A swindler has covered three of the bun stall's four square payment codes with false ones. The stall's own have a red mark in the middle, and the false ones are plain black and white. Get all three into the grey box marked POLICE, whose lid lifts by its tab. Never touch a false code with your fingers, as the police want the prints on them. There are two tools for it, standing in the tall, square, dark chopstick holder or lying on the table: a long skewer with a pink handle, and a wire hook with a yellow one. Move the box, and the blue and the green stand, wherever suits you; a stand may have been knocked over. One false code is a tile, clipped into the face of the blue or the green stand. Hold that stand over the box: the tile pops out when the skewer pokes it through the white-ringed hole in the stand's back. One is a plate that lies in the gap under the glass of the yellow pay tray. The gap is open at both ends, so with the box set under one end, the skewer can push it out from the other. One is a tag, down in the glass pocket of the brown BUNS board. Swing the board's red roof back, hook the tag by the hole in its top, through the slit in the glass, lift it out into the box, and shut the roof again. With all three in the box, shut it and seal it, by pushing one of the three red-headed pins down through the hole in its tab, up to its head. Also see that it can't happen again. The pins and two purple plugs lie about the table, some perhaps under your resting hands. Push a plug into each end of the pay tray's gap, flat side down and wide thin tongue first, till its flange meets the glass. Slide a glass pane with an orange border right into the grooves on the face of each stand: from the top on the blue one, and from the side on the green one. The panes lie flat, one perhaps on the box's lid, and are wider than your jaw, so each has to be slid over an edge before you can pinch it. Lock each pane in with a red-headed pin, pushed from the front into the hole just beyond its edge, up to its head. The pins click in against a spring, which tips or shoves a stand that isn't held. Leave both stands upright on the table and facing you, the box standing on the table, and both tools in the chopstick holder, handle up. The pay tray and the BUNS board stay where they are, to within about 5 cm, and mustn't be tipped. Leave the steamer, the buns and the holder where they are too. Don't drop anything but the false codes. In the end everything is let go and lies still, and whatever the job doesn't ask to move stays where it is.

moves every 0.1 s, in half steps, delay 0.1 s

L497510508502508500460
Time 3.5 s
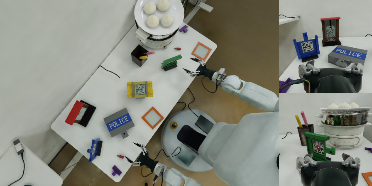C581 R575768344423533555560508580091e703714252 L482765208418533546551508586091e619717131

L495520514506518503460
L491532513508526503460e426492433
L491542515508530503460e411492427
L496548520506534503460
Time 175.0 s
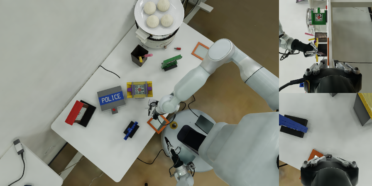C581 R519794255475595481534527590000e596680325 L543794221459500591499600500024e542715125

R498478502
R494468503
R491460505
R494456503
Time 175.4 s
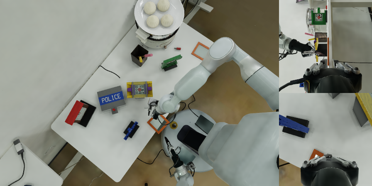C581 R519789256475595481534527590000e596679326 L543794221459500591499600500024e542715125

R496470502e507498507
R496486502e508506503
hold
hold
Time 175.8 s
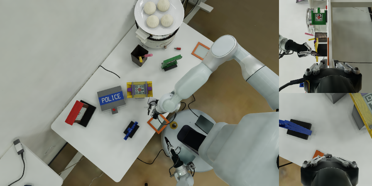C581 R518785256475595481534527590000e597677327 L543794221459500591499600500024e542715125

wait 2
R516478500504504500530 L493500513498498500500
R530456499508508503530 L484500525498496500500
R544448502509508507524 L476494538
R553452511509510509507 L474494544502496500500e518508496
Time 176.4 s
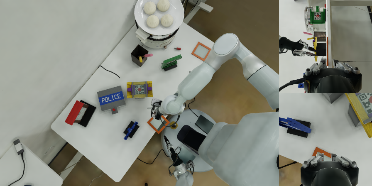C581 R523779256472595487538523589029e600676330 L540795225458501591500600498024e542716126

R535474509506506505500 L481494528e527506487
R538490518506504503500e535504515 L482496524
R547492533510508505500e546508520 L481500534
R565498532508510505500 L485494531502500500475
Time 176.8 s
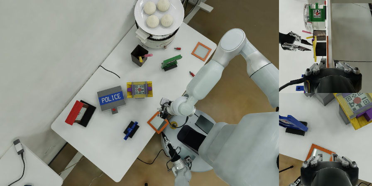C581 R530775260468594494541520589030e606675333 L537795231456501590500600498024e544717125

R565500534508510505500 L495494512502500500475e517502492
R567506539510510503500 L502500500500500500486e524500484
R565508538510510503500
R565510536508510505500e563512514
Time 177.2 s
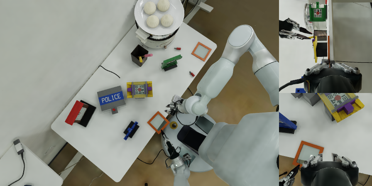C581 R542774268463593503547516587030e617675337 L535794234456500590499600499004e546718125

R567510539508510505500e567514512
R569512539508512503500
R567512539510510503500 Le517500488
R565514538510510503500 Le521500486
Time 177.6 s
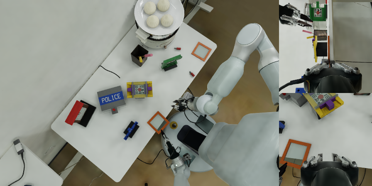C581 R553775276459591512553513584030e628676340 L535794234456500590499600499005e546718125

R567514539508510503500
R567514539508510503500
R568514541510510503500e566506500
R566514541510510503500e568506499
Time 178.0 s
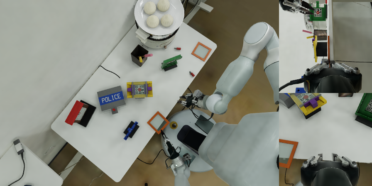C581 R565777284456588521558509581030e639676341 L535794233456500590499600499005e548718124

R568516541508512503500
R566516541508512503500 Le519500490
R566516542508512503500 Le519500490
R564514542508510503500
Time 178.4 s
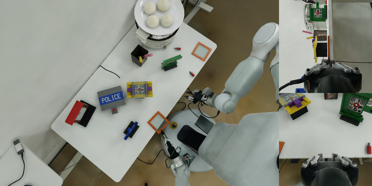C581 R577779294454583531564506576030e653676340 L535794233456500590499600499005e550718123

R564514544510510503500
R562514546510512503500
R562516550510512503500e564494486
R557514556510510503500e568492484
